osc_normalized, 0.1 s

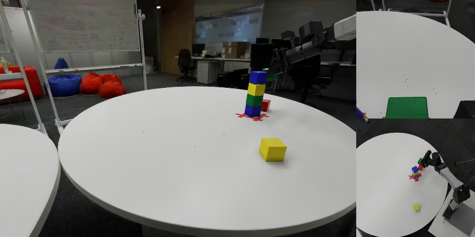R 482 -201 176, 90 5 -44, 5 -100 0, 47. Camera 151 660 303, 69 -61 -39, -66 -75 -1

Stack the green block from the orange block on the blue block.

[-0.002, 0.049, 0.090, -0.001, 0.004, -0.104, 0.06]
